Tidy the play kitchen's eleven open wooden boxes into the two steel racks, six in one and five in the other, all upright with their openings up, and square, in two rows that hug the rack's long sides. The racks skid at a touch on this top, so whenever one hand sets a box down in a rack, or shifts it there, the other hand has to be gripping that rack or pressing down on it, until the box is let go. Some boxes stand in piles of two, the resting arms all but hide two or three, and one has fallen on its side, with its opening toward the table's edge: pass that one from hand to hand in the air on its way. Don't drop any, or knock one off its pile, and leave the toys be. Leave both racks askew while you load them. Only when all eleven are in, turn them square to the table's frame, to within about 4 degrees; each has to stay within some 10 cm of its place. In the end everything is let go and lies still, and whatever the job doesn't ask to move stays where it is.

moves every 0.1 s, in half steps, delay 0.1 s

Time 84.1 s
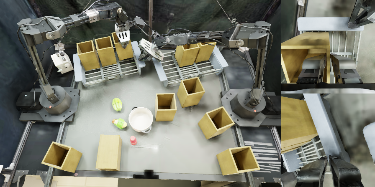C561 R492687408439577518425436518002 L473672419507600503477498597006

R521546487493498488500 L494528492494500506494
R521544487493498488500 L494528494494500506494
R521544487493498488500 L494528492494500506494
R522542489494498490500 L496520494
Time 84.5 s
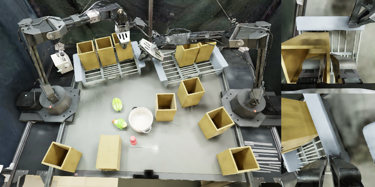C561 R492687408438577518425436518002 L473674418506600502477499597006

R522546489493498488500 L496512496
R520542489494498490500 L498506498
R521544487493498488500
R519542487494498490500
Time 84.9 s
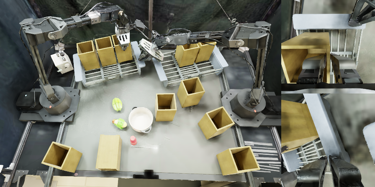C561 R492687408438577518425436517002 L473675418504600501477500597006

R519542487494500490500
R521544487493498488500 L500506502
R522544489493500488500 L500514504
R521546487493498488500 L500514504
R521546487493500488500 L500510504
R521544487494498490500 L500506502
R519544487494498490500 L500504500
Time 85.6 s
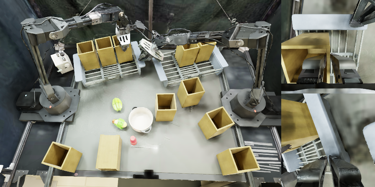C561 R492687408438577518425436517002 L473677418504600501477500597006

R522542489494500490500 L498504502500500500518
R522544489493500488500 L500504500500502500518
R520542489493500488500 L500506500500500500514
R521544487493498488500 L498504500
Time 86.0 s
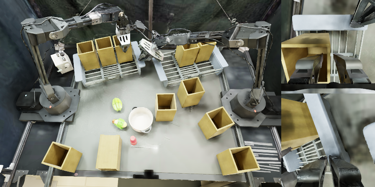C561 R492687408439577518425436517002 L473677418505600501477500597023

R520542489494498490500
R520544489494498490500
R519544487494498490500
R520542489494500490500 L500474498500500502506
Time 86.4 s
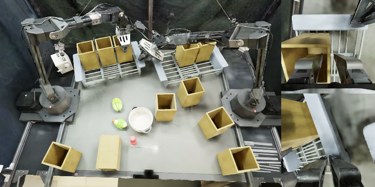C561 R492687408438577518425436517002 L473677419505600501477500597023

R519542487494500490500 L498446498500500502506
R521544487493500488500 L508412490502496500513
R521544487493500488500 L515390479502490498510
R521546487493500488500 L535394444504476496510
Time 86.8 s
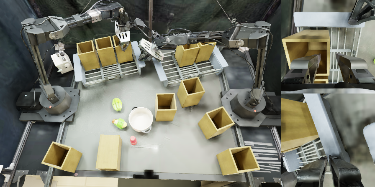C561 R492687408439577518425436517002 L472669417501600499473501596038

R521546487493498488500 L550408414506464494505
R522544489492500490500 L563442383506456496500
R519544487494498490500 L568464371504452496500
R520542489494498490500 L568480367504450496500
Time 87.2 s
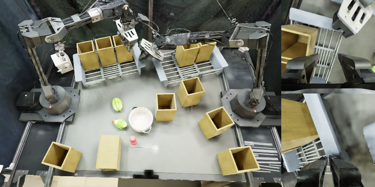C561 R492687408439577518425436518002 L481661400501600500446500584043

R519542487494498490500 L564486369504448496500
R519542487494498490500 L564488369502448496500
R519542487494498490500 L566494369502448498500
R521546485491500488500 L568500369502448500500
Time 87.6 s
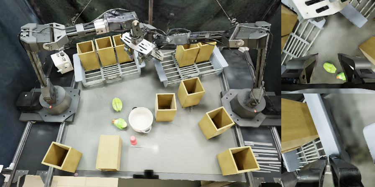C561 R492687408438577518425436517002 L492660377501600501419501559043

R521544487493500488500 L566502367502448500500
R519542487494500490500 L564502369502448500500
R519544487493498488500 L564502369502448498500
R519544487493498488500 L564504371502448500500
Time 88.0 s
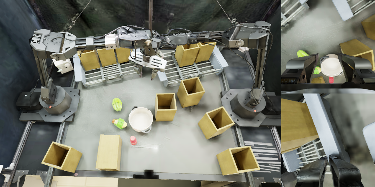C561 R492687408438577518425436518002 L503662354500600501404500527043

R522544489494498490500 L562502373502450500500
R519544487494498490500 L544520406500468498500
R521544487494500490500 L525536441500482498500
R519542487494500490500 L515524473500492498500
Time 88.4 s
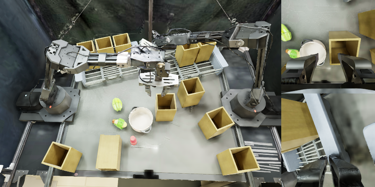C561 R492687408438577518425436517002 L512667337499600500400499503043

R521546487493500488500 L506510492
R521544487493500488500 L500498496
R521546487493498488500 L502494496
R520544489494498490500 L500494496
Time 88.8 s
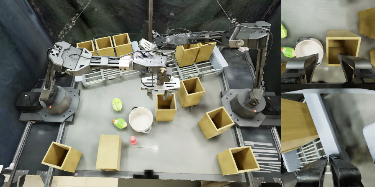C561 R492687408439577518425436517002 L512669336499600500400499502043

R520544489494498490500 L500494496
R521544487491498488500 L500496498
R519542487494500490500 L500496498
R520542489494500490500 L500494496
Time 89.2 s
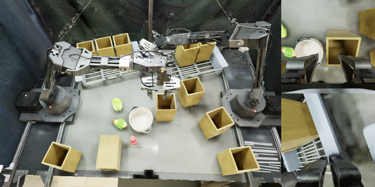C561 R492687408438577518425436517002 L512669336499600501400499501043

R522544489493500488500 L500496498
R519544487493500488500 L500496498
R521544487493498488500 L500496498
R521546487494498490500 L500496498
R519544487494498490500 L500496500
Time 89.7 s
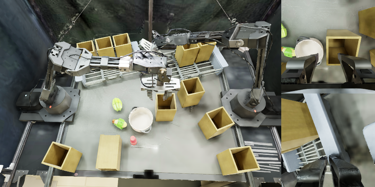C561 R492687408438577518425436517002 L512669336499600501400499502043

R519544487493500488500
R521544487493500488500
R522544489493498488500
R519544485494498490500
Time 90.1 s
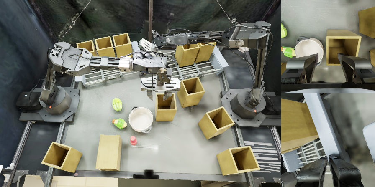C561 R492687408439577518425436517002 L512669336499600501400499502043

R519542487494498490500
R521544487492498490500
R519544487492498490500
R521546485493498488500
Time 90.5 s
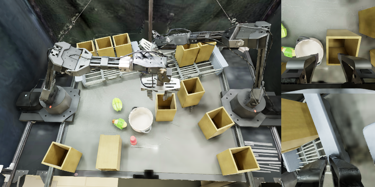C561 R492687408438577518425436517002 L512669336499600501400499502043

R521544487493500488500
R519546485493498488500
R521544487493498488500
R520542489494500490500
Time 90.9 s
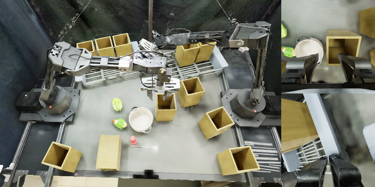C561 R492687408438577518425436517002 L512669336499600501400499502043

R520542489494498490500 L500522502
R519544485493498488500 L502544500
R521544487493500488500 L502560502500500498490
R521544487493500488500 L500568500500500500490
R519544487494498490500 L500564500500500500485
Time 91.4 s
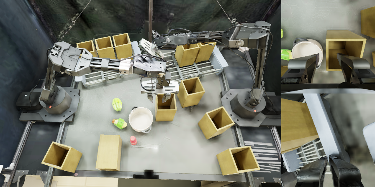C561 R492687408439577518425436518002 L512677336500600501400500502034

R519544487494498490500 L500560500500500502490
R522544489494498490500 L500542500500500502495
R521544487491500488500 L500530500
R521544487493500488500 L498524502
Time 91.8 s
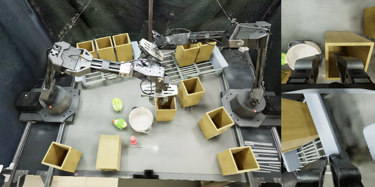C561 R492687408438577518425436517002 L513681336501600501400501502024

R519544487493498488500 L498520502
R521546487494498490500 L498520500500500504475
R520542489494500490500 L498520502500500504475
R521544487491500488500 L500518502500500504489
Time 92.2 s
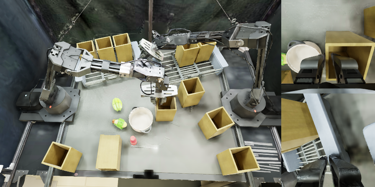C561 R492687408438577518425436517002 L512682336501600501400501502006

R521544487493500488500 L500516502500498504494
R519542487494498490500 L498516502500500504494
R522544489494498490500 L500516502500500502494
R522544489493498488500 L508484502
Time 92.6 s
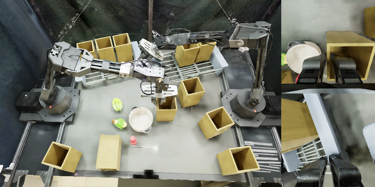C561 R492687408438577518425436517002 L512682336501600501400501502006

R521546487491500488500 L514452501
R521544485493498488500 L526406503
R519544487494498490500 L536374500
R519544487494500490500 L509362516500498498494
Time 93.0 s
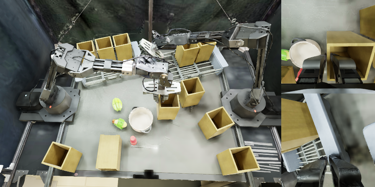C561 R492687408438577518425436517002 L516669335499600501400499501006

R521544487493500488500 L475366531500496500494
R520544489493500488500 L434384549500494498494
R522542489494498490500 L409388564500492494494
R519544487494498490500 L389396575500490492494
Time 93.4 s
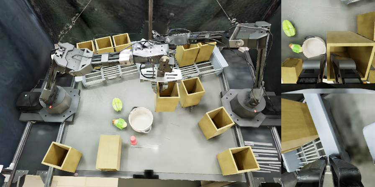C561 R492687408439577518425436517002 L507652341497600501400497498006

R519544487493498488500 L382414580502490494494
R521544487494500490500 L377430576502490496494
R522546489493500488500 L375440574500492498494
R519544487494500490500 L373452576500492498494
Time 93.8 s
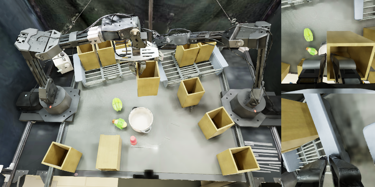C561 R492687408438577518425436517002 L483638355499600501400499492006

R521544487491498488500 L372460578500490498494
R521544487491498488500 L368474578500490498494
R519544487494498490500 L368484578500490498494
R519544485494498490500 L370500578500488500494
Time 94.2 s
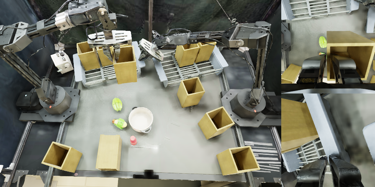C561 R492687408438577518425436517002 L460633368500600501401500486006

R519544487493500488500 L369510576500488500494
R522542489494500490500 L371524574502490502494
R519542487494498490500 L373532576502488502494
R519544487493498488500 L379548572500488502494
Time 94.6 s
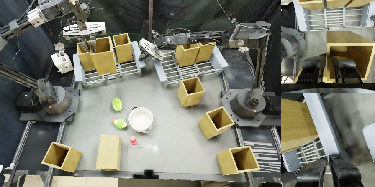C561 R492687408438577518425436517002 L439636379500600502402500482006

R520542489494500490500 L385562571500488500494
R519544487494500490500 L415592556500492500494
R519542487494498490500 L440616541498494502494
R522546489493500488500 L469610525
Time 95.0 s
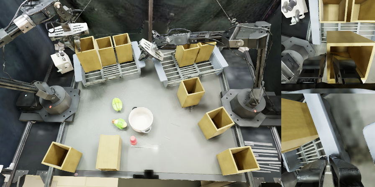C561 R492687408438577518425436517002 L422650389499600502403500476006

R519544487494500490500 L483590517
R519544487493498488500 L492552510
R519542487494498490500 L498526506
R522544489493500488500 L500512504
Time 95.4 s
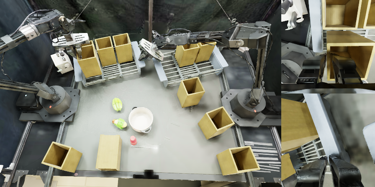C561 R492687408439577518425436517002 L420660391500600502403500476006

R519544487494498490500 L500508504
R522544489494498490500 L498508506
R519544487494498490500 L500506504
R519544487491500488500 L500506504
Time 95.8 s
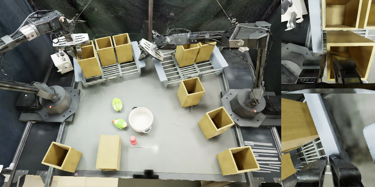C561 R492687408438577518425436517002 L420661391499600502403500476006

R521546487491500488500 L500504502
R522544489493500488500
R522544489494500490500
R519544487494498490500
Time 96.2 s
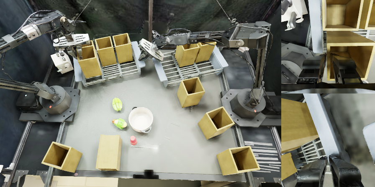C561 R492687408438577518425436518002 L420661391499600501403499476006

R519542485494498490500 L494496508500500496494
R520542489494498490500 L489492515500500494494
R522544489493500488500 L491506512
R522544489493500488500 L498520508
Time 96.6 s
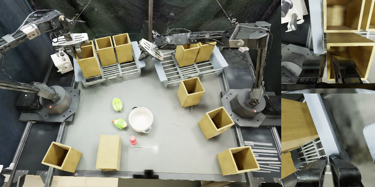C561 R492687408438577518425436517002 L418661393500600501403501476006

R522544489493500488500 L502532500
R520542489494498490500 L500538496
R519544487494498490500 L496540494
R519542487494498490500 L494542492
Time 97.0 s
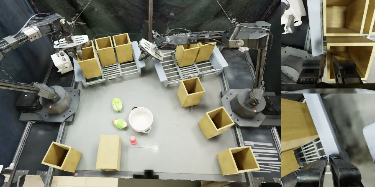C561 R492687408438577518425436517002 L418667393501600501403502476006

R519542487494498490500 L494540490
R521544487493500488500 L494538490
R519542487494500490500 L496534494
R521544487494498490500 L498530496
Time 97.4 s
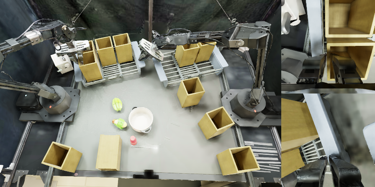C561 R492687408438577518425436517002 L418674392501600501403502476006

R521544487494498490500 L498520498
R520544489494500490500 L498510496
R519542487493500488500 L498504498
R519546485493498488500 L498504498
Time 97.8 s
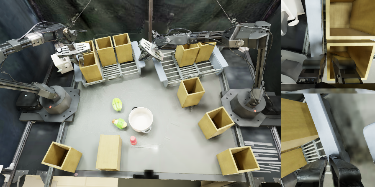C561 R492687408438577518425436517002 L417675392501600502403502477006

R521544487493498488500 L500504496
R522546489493500488500 L498504496
R519542487494498490500 L500504498
R520542489494498490500
R520542489494500490500 L500502498500500500518
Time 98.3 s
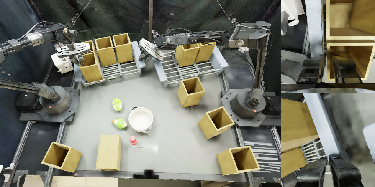C561 R492687408438577518425436517002 L417675392501600502403502476006

R521544487493500488500 L500502498500500500518
R522544489493500488500 L498504496500500502514
R522544489494498490500
R522546489494498490500
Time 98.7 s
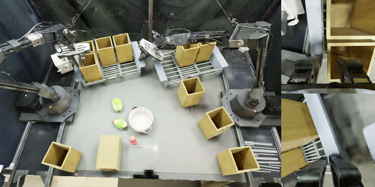C561 R492687408439577518425436517002 L417676392501600501403501476023

R519544487492500490500
R519544487491500488500
R521546487493500488500 L500470500500500500507
R521544487493498488500 L500440498500502500507
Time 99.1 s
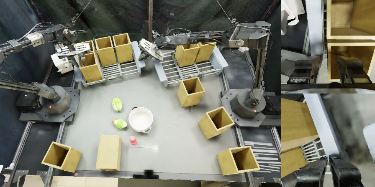C561 R492687408438577518425436518002 L417675391500600501403501476026

R522542489494498490500 L503408488502502498513
R522544489493498488500 L505392474502504498510
R519542487494498490500 L505410436502510498509
R520542489494500490500 L506432404502514498505
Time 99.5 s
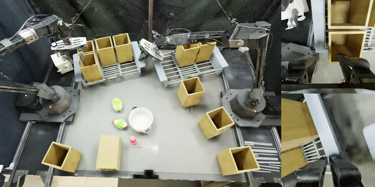C561 R492687408438577518425436517002 L417659383500600500402500479042

R519544487494500490500 L504462380502520498500
R520542489494500490500 L504484372502522500500
R520544489493500488500 L500502374500520502500
R521544487493500488500 L498506382500520502500
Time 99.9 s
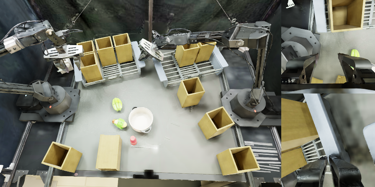C561 R492687408438577518425436517002 L419656363502600501401502488043

R521544487494498490500 L497508388500520502500
R519544487494498490500 L497510390500520502500
R519542487494498490500 L499510384500520502500
R521544487493500488500 L500510380502520502500
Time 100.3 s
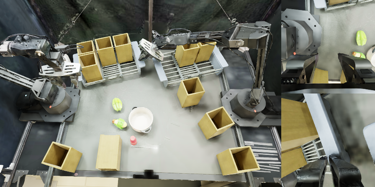C561 R492687408438577518425436517002 L419657343503600500400503498043

R521546487491500488500 L500512368502522504500
R522544489493500488500 L503510360502522502500
R519544487493498488500 L505508354500522502500
R522544489494498490500 L505506350498522500500
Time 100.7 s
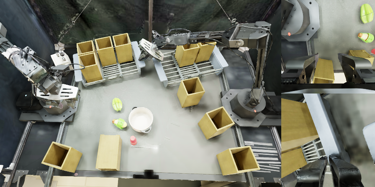C561 R492687408439577518425436517002 L419660318501600501401501511043

R519544487494498490500 L505506350500522500500
R521546487491500488500 L505504350498520500500
R521544487493500488500 L505506350498520502500
R519544487494500490500 L505508354498518502500
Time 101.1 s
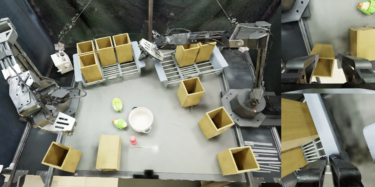C561 R492687408439577518425436518002 L420662289500600501403500525043

R519544487494498490500 L503524394498512500500
R522542489494498490500 L501540430498508500500
R519544487493498488500 L502528466
R519544487493500488500 L503508484
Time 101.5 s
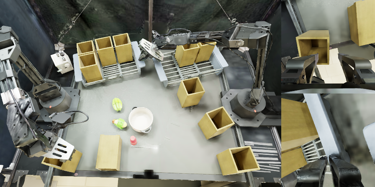C561 R492687408438577518425436517002 L421668278500600502404500530043

R521544487493500488500 L502496492
R520542489494498490500 L502494494
R519544487494498490500 L502494494
R521546487493498488500 L502492494
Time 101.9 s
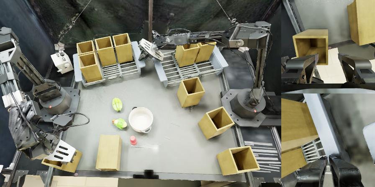C561 R492687408438577518425436517002 L421668278500600501404500530043

R521544487491500488500 L500494496
R519542487494498490500 L500496498
R520542489494500490500
R521544487494498490500
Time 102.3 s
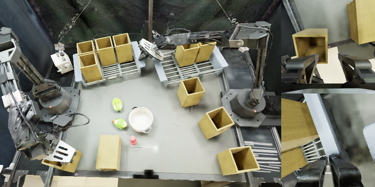C561 R492687408438577518425436517002 L421668277500600501404500530043

R519544487493498488500 L500522500
R521544487493500488500 L500546500
R521546487493500488500 L498564502500500500489
R522544489494498490500 L496572506502500500489
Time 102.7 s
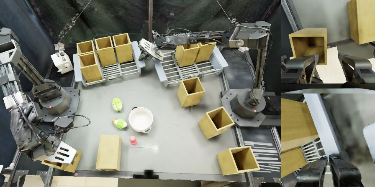C561 R492687408439577518425436517002 L421673276501600499404501530039

R522544489494498490500 L498568508502500500485
R521546487491500488500 L496562506502500500490
R521544487491500488500 L496540506502500502495
R521544487493500488500 L496522506
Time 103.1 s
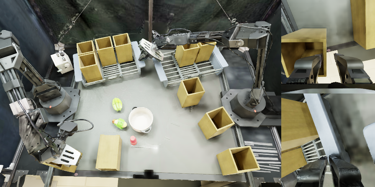C561 R492687408438577518425436518002 L421682276501600499404501529024

R519542487494498490500 L496512508
R522544489494498490500 L496510508
R522544489493498488500 L496508508502500500476
R519542487494500490500 L498506508502500500476
